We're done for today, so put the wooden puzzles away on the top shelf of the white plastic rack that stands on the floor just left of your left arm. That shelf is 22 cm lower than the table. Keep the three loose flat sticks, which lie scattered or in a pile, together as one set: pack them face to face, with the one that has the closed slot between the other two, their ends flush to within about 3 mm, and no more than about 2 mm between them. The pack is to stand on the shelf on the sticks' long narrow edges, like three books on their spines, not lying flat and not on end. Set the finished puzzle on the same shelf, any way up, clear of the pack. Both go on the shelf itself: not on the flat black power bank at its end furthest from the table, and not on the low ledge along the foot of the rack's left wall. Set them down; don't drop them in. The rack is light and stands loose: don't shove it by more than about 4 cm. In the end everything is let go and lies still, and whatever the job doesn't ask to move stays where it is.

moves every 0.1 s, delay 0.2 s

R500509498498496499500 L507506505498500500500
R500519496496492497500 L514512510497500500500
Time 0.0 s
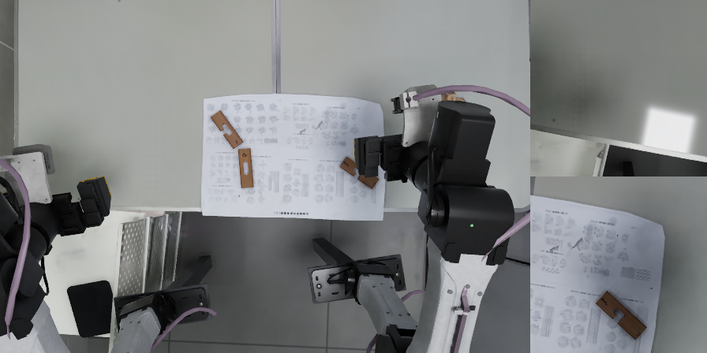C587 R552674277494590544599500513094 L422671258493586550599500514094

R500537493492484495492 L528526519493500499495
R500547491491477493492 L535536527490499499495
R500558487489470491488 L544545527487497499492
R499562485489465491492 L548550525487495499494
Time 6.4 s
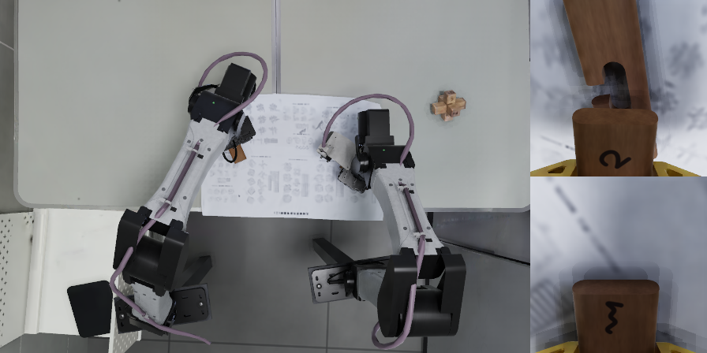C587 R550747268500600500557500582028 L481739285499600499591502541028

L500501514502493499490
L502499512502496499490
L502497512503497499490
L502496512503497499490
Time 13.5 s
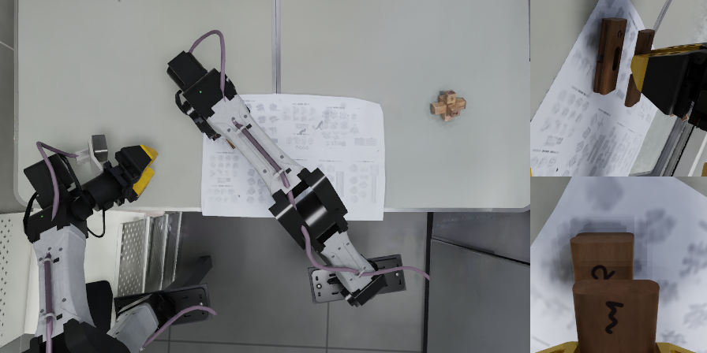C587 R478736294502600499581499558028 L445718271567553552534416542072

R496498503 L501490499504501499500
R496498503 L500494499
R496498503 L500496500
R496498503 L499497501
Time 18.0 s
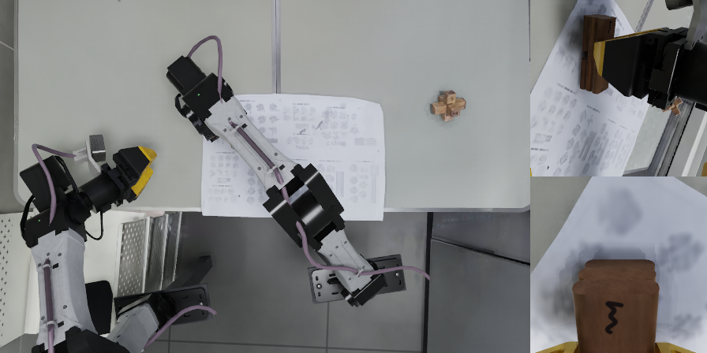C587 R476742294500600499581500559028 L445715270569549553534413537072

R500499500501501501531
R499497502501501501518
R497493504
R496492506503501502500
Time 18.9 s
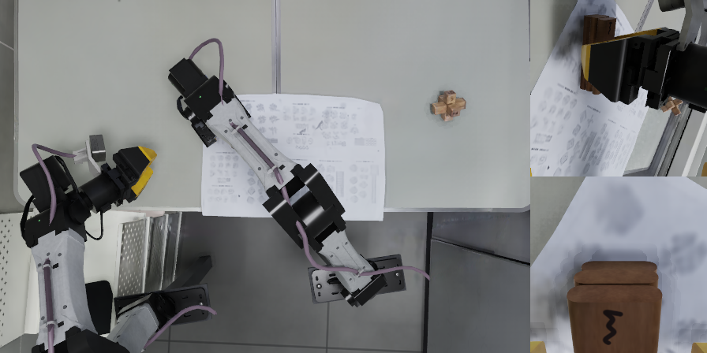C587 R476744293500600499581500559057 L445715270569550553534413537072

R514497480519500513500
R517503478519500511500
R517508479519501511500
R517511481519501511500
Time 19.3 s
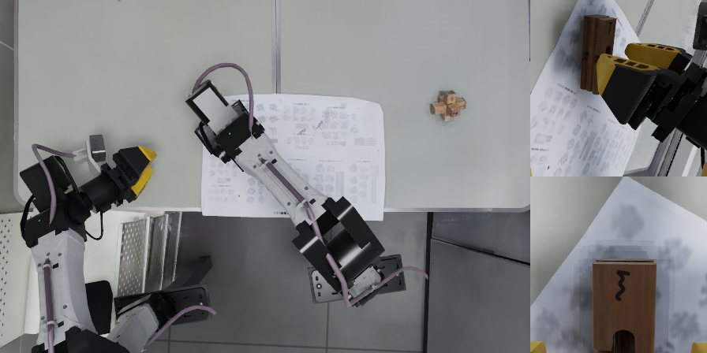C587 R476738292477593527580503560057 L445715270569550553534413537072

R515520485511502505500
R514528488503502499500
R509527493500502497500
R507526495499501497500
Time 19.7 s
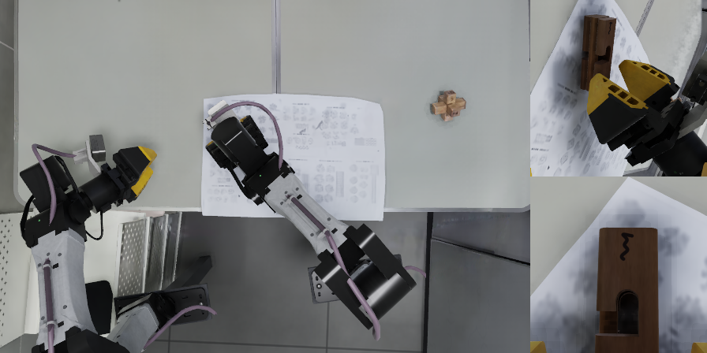C587 R479739288463581546580502560057 L445715270569550553534413537072

R507525494498501496500
R508524493496501495500
R508521493497501495500
R507519494497501495500
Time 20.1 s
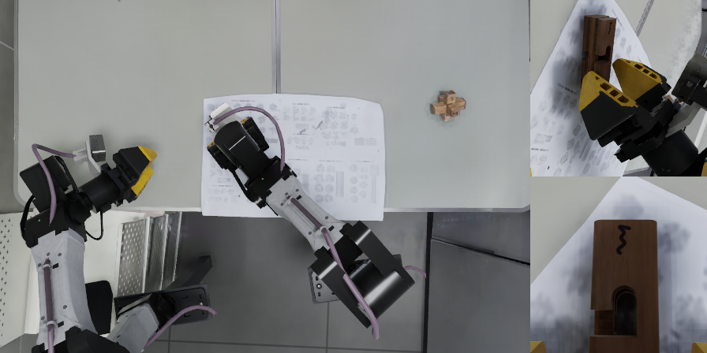C587 R479741288462579548580502560057 L445715270569550553534413537072

R507519494497501495500
R507519494497501496500
R506516494497501496500
R504509497
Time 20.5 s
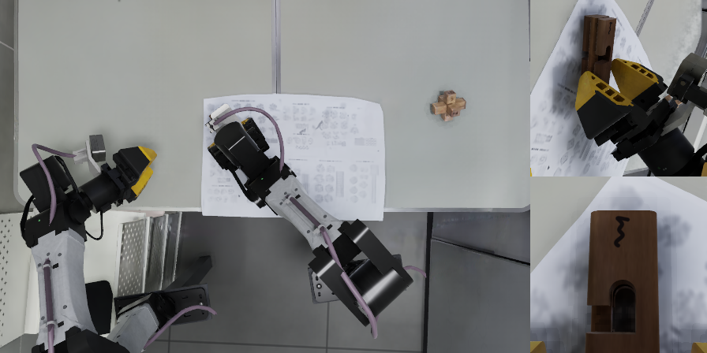C587 R480743287464581547580501560057 L445715270569550553534413537072

R501503499
hold
hold
hold
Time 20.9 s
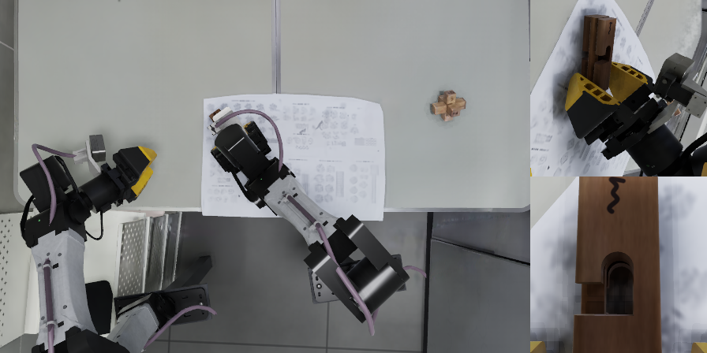C587 R481746286466582546581500559057 L445715270569550553534413537072

R500501500500500500460
R500501500500500500460
R500500500500500500481
R500500500500500500490
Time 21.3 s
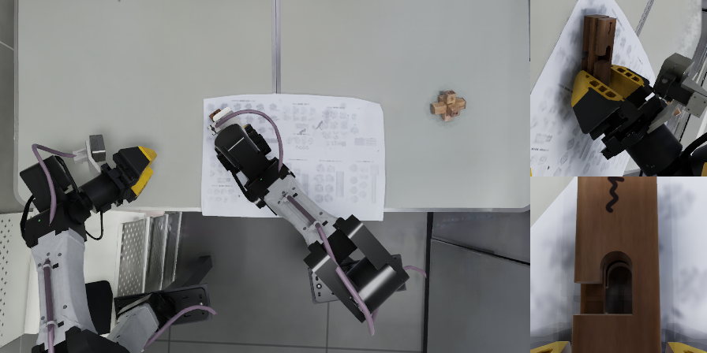C587 R481746286467582546581500559032 L445715270569550553534413537072

R500500500500500500490
R500500500500500500490
R500492500
R500483499
R494469495496497505490
R486454493493495511490
R469446487489492521490
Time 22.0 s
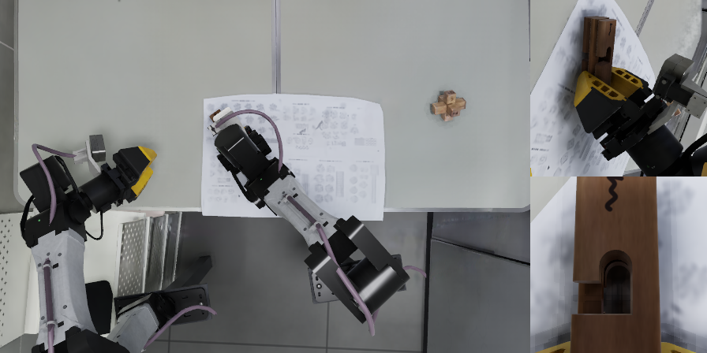C587 R482746285468584544581500559028 L445715270569550553534413537072

R454439485486490529490
R450441483486490531490
R452447481486490529490
R461455483488491525490
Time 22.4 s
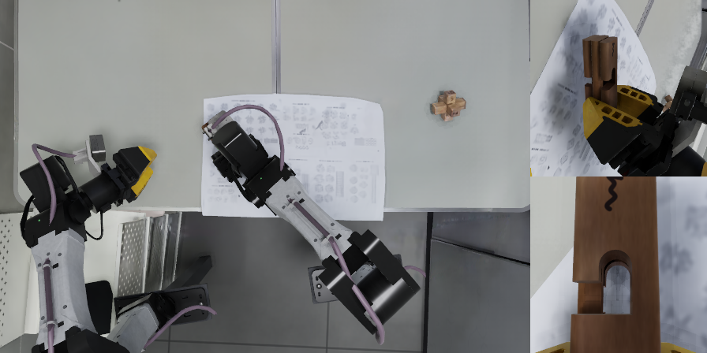C587 R477738279456585529576518562028 L445715270569550553534413537072

R467458486490492522490
R472462489493493518490
R475464493495494516490
R480467497499496513490
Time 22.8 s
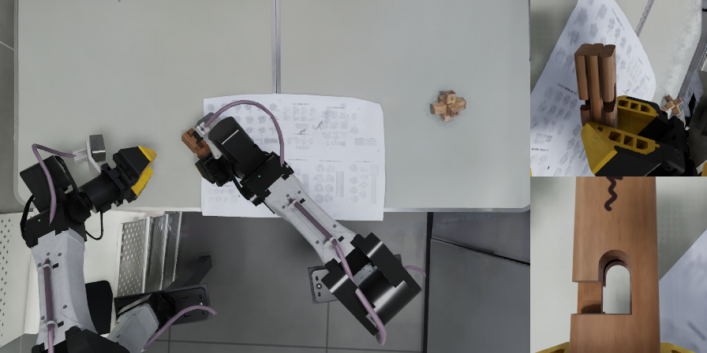C587 R468732273440579513567540562028 L445715270569550553534413537072

R484470500501497510490
R487472502502497508490
R489473503503497508490
R489473504503497508490
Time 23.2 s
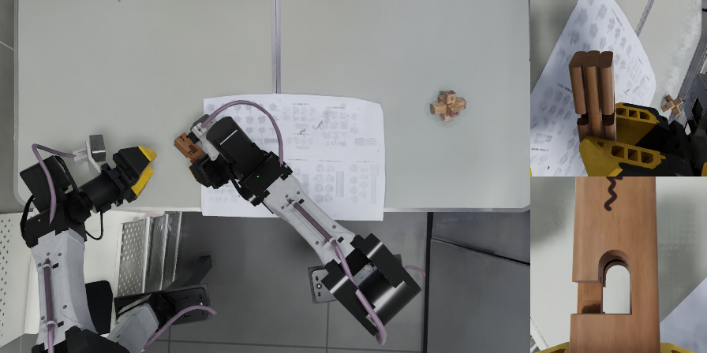C587 R465730271435576508564547561028 L445715270569550553534413537072

R490474504503498507490
R491476504503498506490
R495482503503499504490
R498490501502499503490
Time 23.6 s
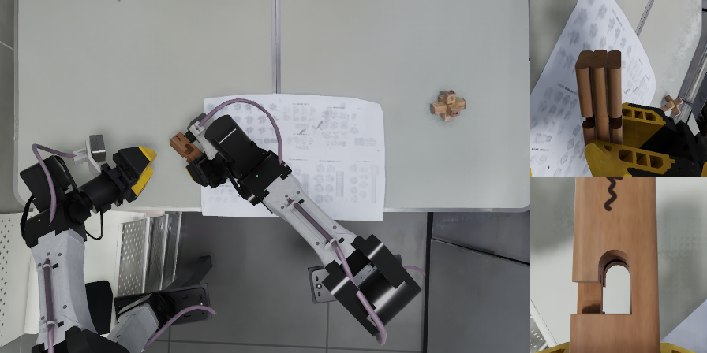C587 R464727271433574508561549562028 L445715270569550553534413537072

R500497500
hold
R501502501
R501502501
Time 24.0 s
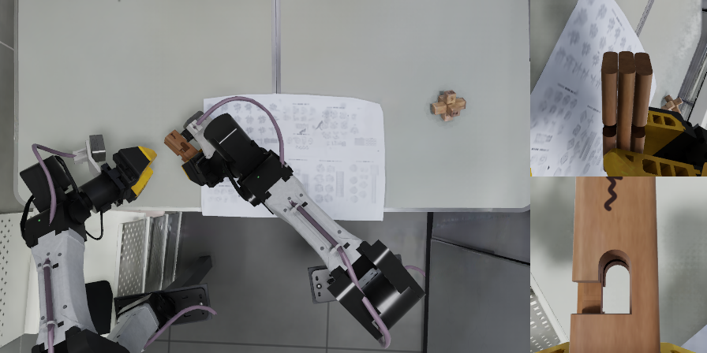C587 R462723272430571508559551563028 L445715270569550553534413537072

R501502501
R501502501
R502502500
R501502500
R501502500
R501502500
R501502500 L509503508
R501502500 L517506516500500501500
R501502499 L525512518
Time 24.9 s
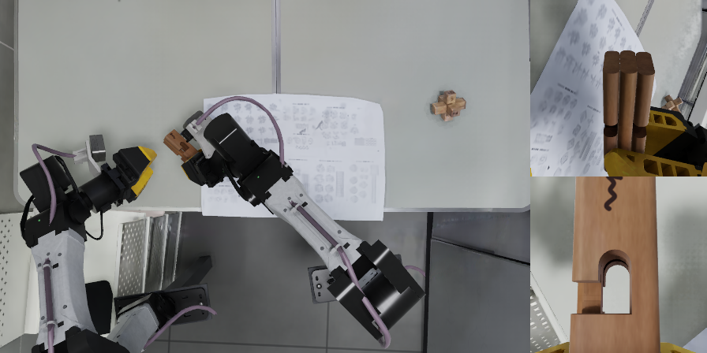C587 R462723272430571509558550564028 L445715271568549554534413536072

R501502499 L530520514493499498500
R501502500 L526526507491498497500
R501502500 L521527502490497498500
R501502499 L515524499491498498500
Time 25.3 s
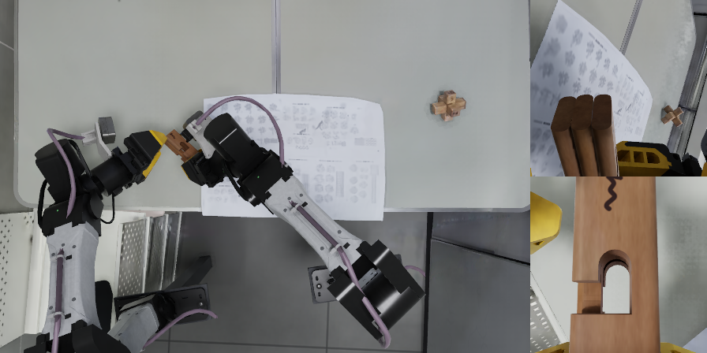C587 R462723272430571509558550564028 L451715280567548556538412529072

R501502499 L513521499493498499500
R501502500 L510517496494499499500
R501502500 L508515493494499499500
R501502499 L506512493495500499500
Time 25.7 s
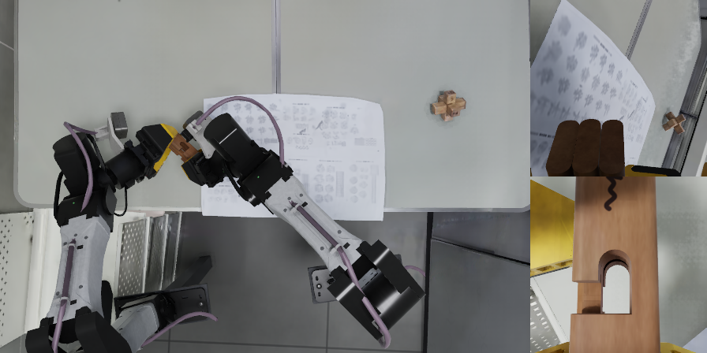C587 R462723272430571509558550564028 L454719282567549556536413533072

R501502499 L506512493496500499500
R501502500 L507511493497501500500
L507511493497501500500
L505508494
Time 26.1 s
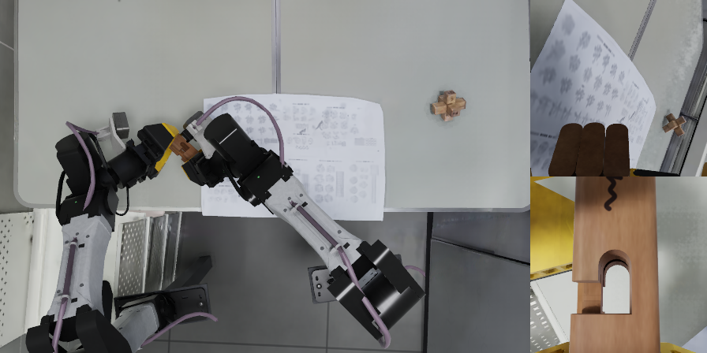C587 R462723272430571508558550564028 L454720282567550555536413535072

L502505497
L501502499
hold
hold
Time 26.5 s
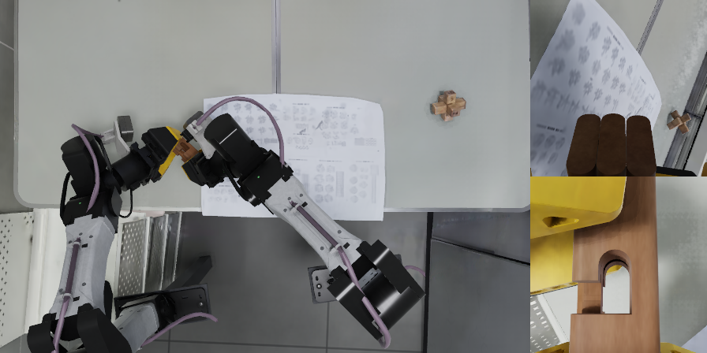C587 R462723272430571508558550564028 L456722281567551554536414537072

L500500499500500500460
L500500500500500500460
L500500500500500500466
L500500500500500500484
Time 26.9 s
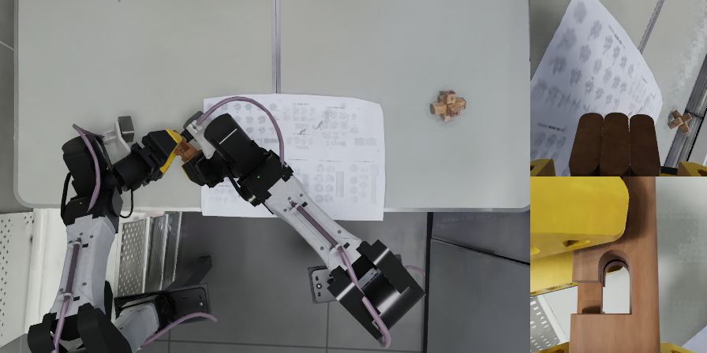C587 R462723272430571508558550564028 L456722280567551554536414537042

L500500500500500500489
L500500500500500500489
L500500500500500500489
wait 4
R500500500499500499525
R500500500499500499525
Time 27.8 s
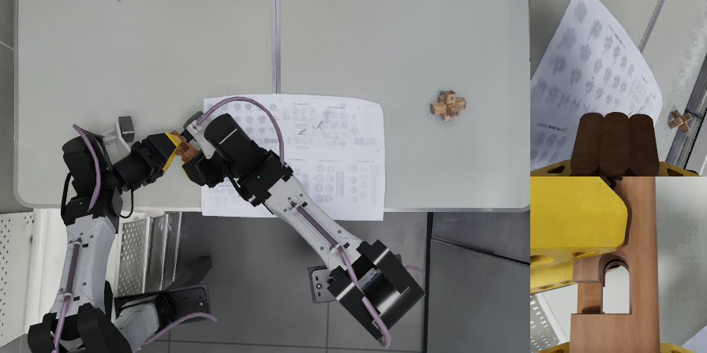C587 R462723272430571509558550564028 L456722280567551554536414537028

R500500500500500500515
hold
hold
hold
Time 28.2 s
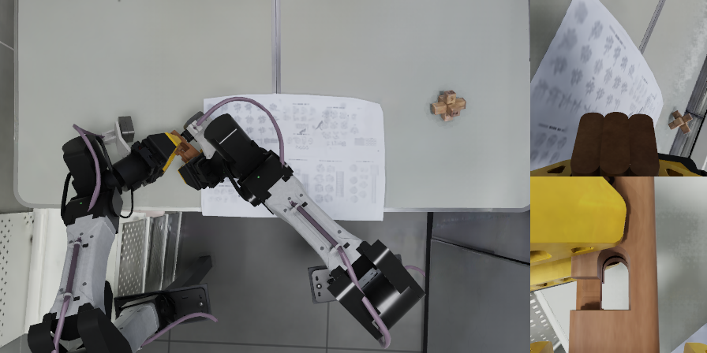C587 R463724272430571508559550564051 L456722280567552554536415537028

R506493499 L492499507
R513486498 L484498513
R532476500500504498500 L462497512496495504490
R547466503502508498500 L441490511496491508490
R562470510503514497506 L426490497495487514490
R571481514503519494506 L420496485493485518490
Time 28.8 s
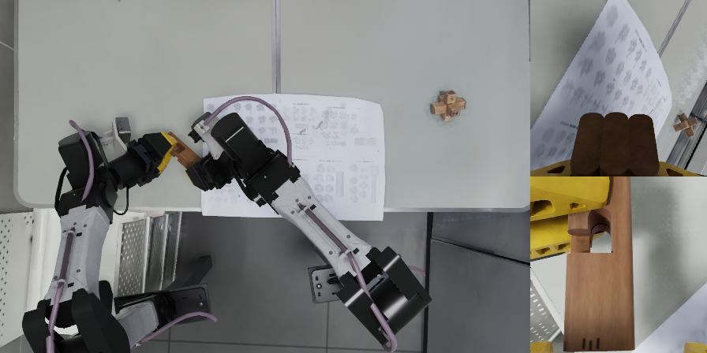C587 R469721271433574508562549561051 L451726280566557550534419548028

R577496518502522490508 L419501472490484521490
R579503520501522489505 L418500467489484523490
R579505521501522488507 L418497464489485524490
R580506520501522488505 L418495461488485525490
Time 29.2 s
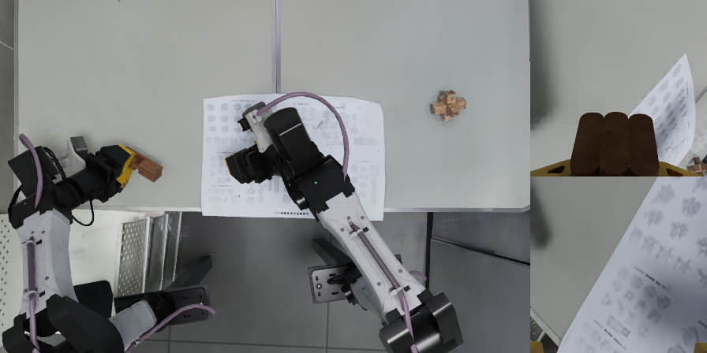C587 R493714277441578523577544546060 L428729271550572548530434568028

R579506517502522488507 L421494455486485525490
R580506515502522488505 L424495448484484525490
R580506512501522488507 L432495438483484525490
R581506511500522487505 L438495431482483525490
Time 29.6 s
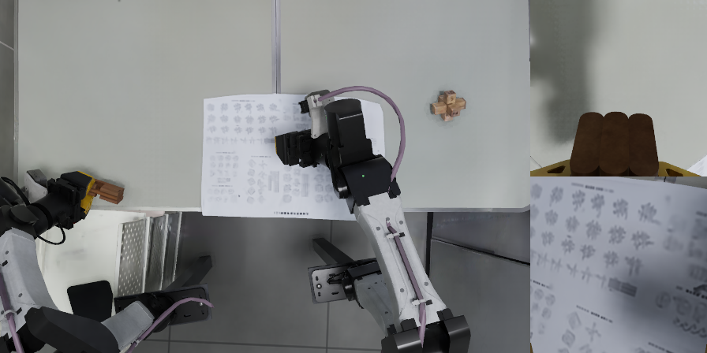C587 R519716285459583537591534523069 L406732256528587540526453585028

R581507508500521487507 L454497421480483523490
R581506507500521487505 L469502412478483520490
R582506506499521487507 L479509418479484518490
R582507506499522487505 L482512428480486517490
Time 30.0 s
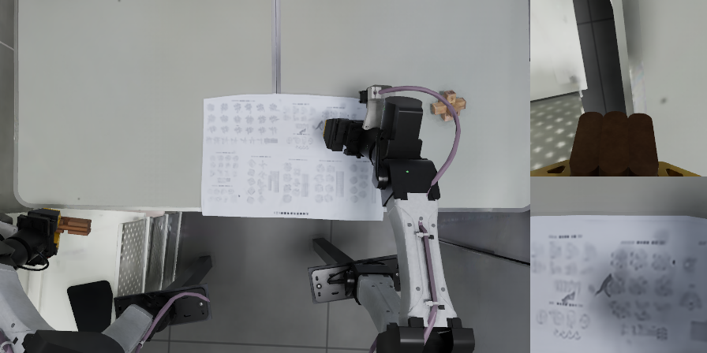C587 R543717289478586545597525501077 L390732238504596529517471594028

R583505508499522487507 L487516450484489514490
R583500509500522487505 L491518466486491510490
R574499509501519488506 L494515479489493508490
R565499507501517489500 L495512485491493506490
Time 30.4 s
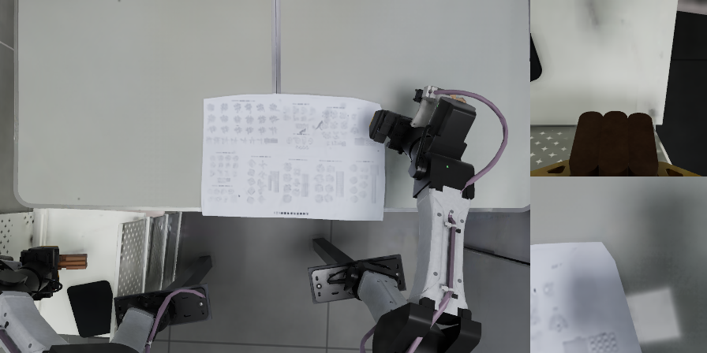C587 R573721290502589546595512472087 L385739216486599509504491600028

R550501505500512492500 L496506489494494504490
R540501505500509494500 L498503492495496502490
R526503505500505496500 L498500494497498502490
R516504505501503497500 L498500495497498502490
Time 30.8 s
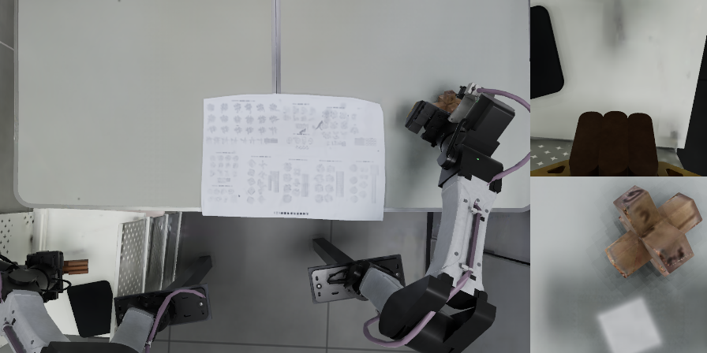C587 R593723292518588544590503456092 L384743213481598502499498600028

R509502505501502498500 L498499496497499501490
R506501503 L498499496497499501490
R505501501 L498499497
R505501501 L498499498
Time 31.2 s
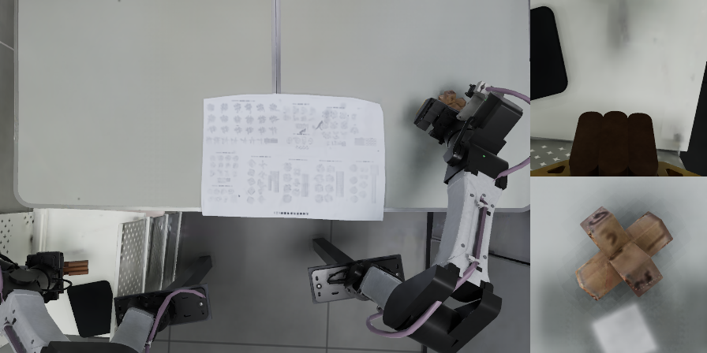C587 R597724293522587544589502454092 L384743212480598501498499600028

R505501501 L499499499
R505501501
R504500501
R503498501
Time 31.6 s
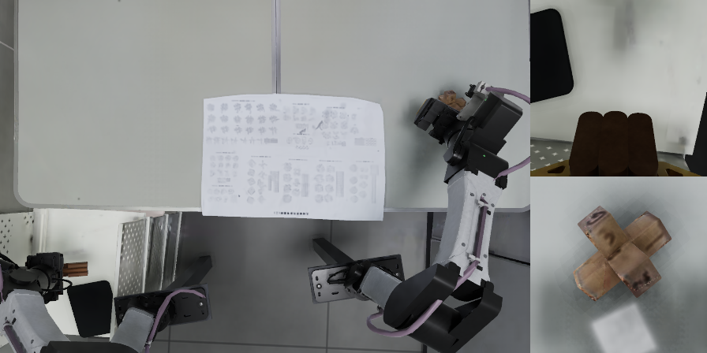C587 R597724293522587544588501453092 L383743211479598499497501600028

R502497501
R501497502
R501498502
R501497502 L499498501
L499499501
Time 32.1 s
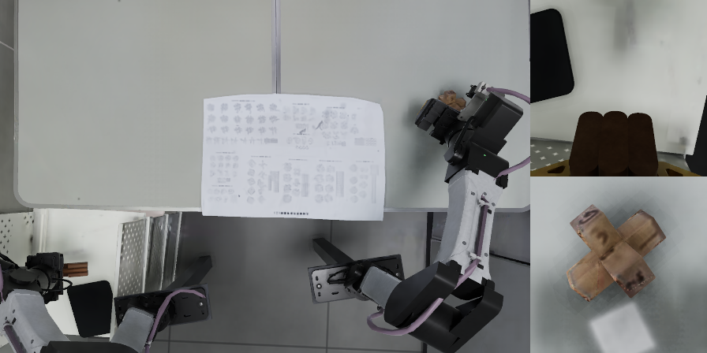C587 R598725292522587543588501453092 L384743211479598499497501600028

L498498501
L498498501
L498498501
R503510508 L499508500
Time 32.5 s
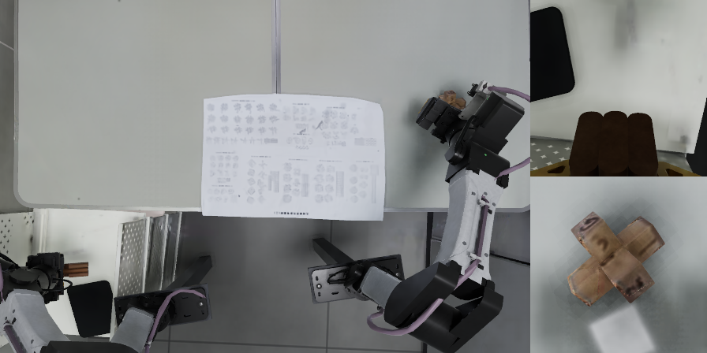C587 R598724293523587544588501453092 L384743211480598498497501600028

R506519517 L500518499501500499490
R508531521 L505540497501500493490
R507537520 L515560492500500485490
R506532516 L522576489500501479490
R504526513 L523581488501501478490
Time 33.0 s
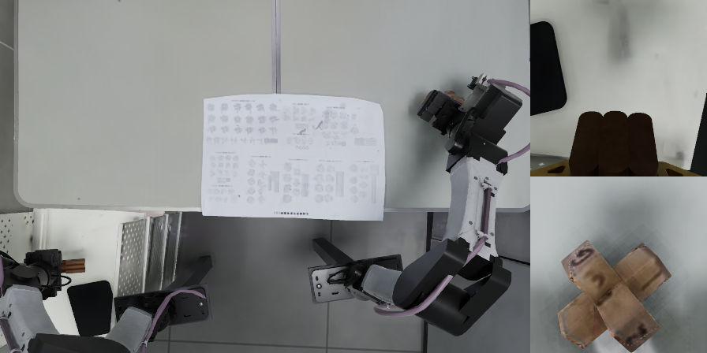C587 R601731299523586544588501453092 L381750212479598499497501600028

R503517510 L523579490502501478490
R502513508 L523575492503502478490
R500507504 L513559496504502485490
R499504502 L502546501505501492490
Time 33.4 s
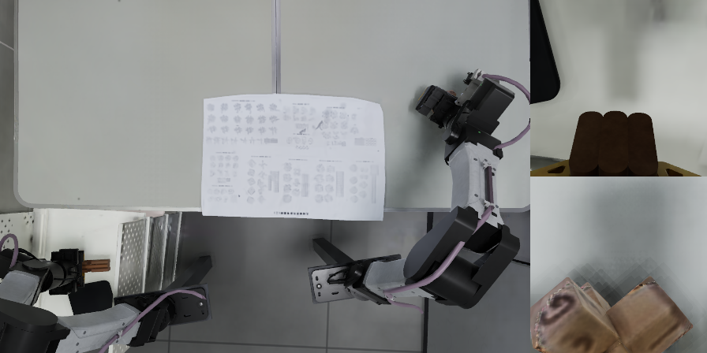C587 R604740303523587544588501452092 L387777208503600496497505600028

R499501502 L500532502505501497490
R499501502 L502525501504500498490
R498501501 L505517500503500498490
R498502501 L504514500503500498490
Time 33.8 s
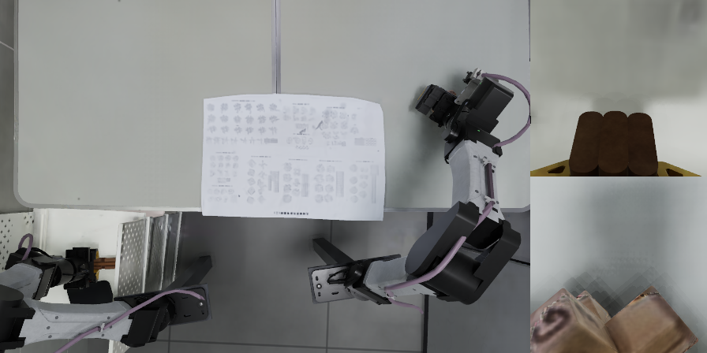C587 R604741304523587544588501452092 L388793208512599497498504600028

R498502500 L503510500503500498490
R498502500 L503509500503500499490
R498501500 L504507500503500499490
R498501500 L505507499503500498490
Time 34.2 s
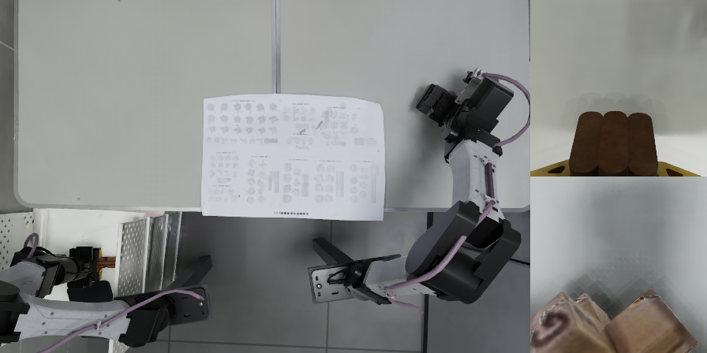C587 R604741304523587544588501452092 L388797208512599497498504600028

R498501500 L505505499503500498490
R498501500 L504504500503500499490
L504502500503500499490
L505502499503499498490
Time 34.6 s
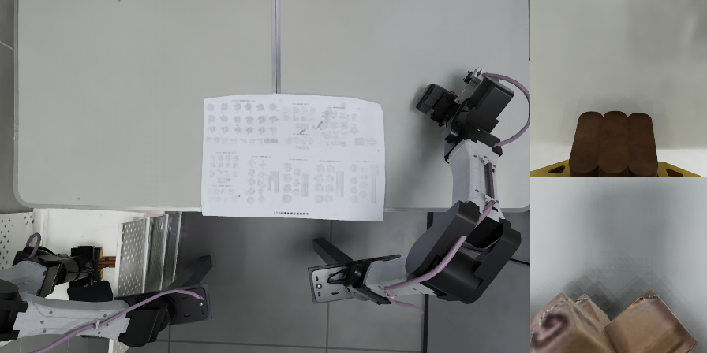C587 R604741304523587544588501452092 L388798208512599497499503600028

L505502499503499498490
L505502499503499498490
L505502499
L505501500
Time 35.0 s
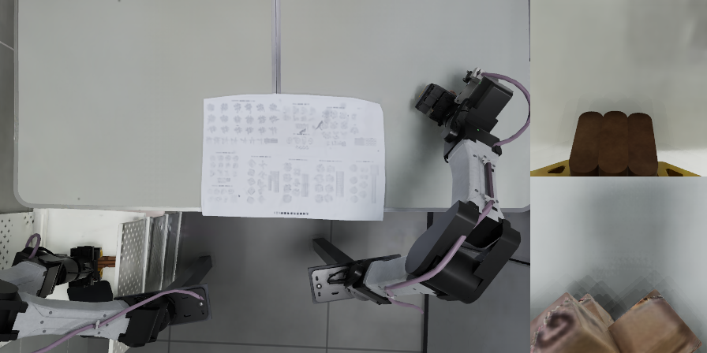C587 R604741304523587544588501452092 L388799208512599498498502600028

L504500500
L504500499
L504500498
L504500498
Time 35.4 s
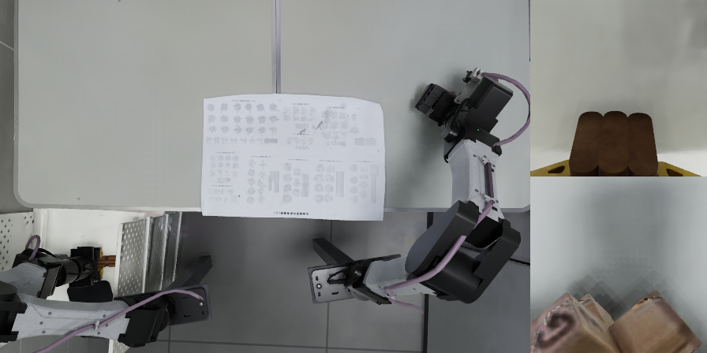C587 R604741304523587544588501452092 L388799208513599500498500600028

L503500499
hold
hold
hold
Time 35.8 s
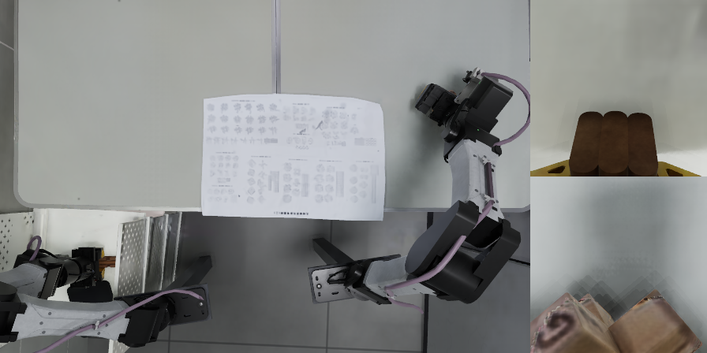C587 R604741304523587544588501452092 L389799208514599500498500600028

R500501499500499500460 L500500500500500500514
R500501499500499500460
R500501499499499500460 L500500500500500500496
R499501498499500500468 L500500500500500500488
R499502498499500500477 L500501500500500500495
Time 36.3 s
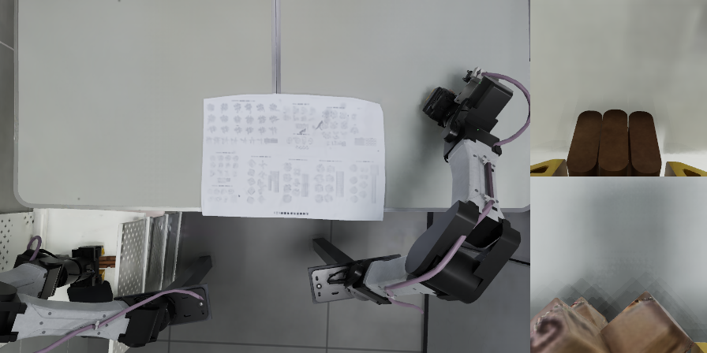C587 R604741304523587544588501452053 L389799208514599500498500600037

R499501498499500500477
R499492497499500500478
R499482497
R480473495500495500490
R462465495502490499490
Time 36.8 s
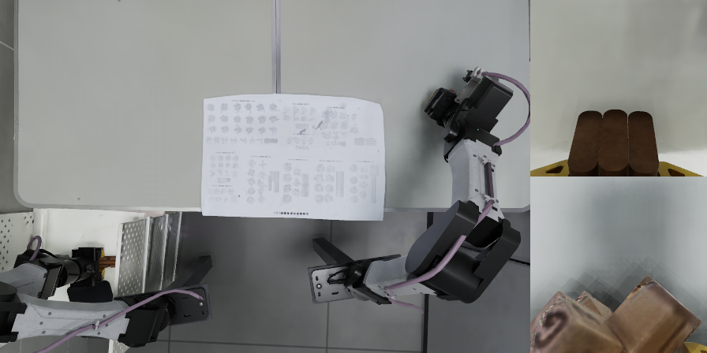C587 R604741304523587544588501452048 L389799208514599500498500600029

R442466496505485498490 L500501500500500500507
R431470494506482498490 L500501500500500500507
R426480490505481498490 L500500500500500500513
R425486488503481499490 L499499500500500500510
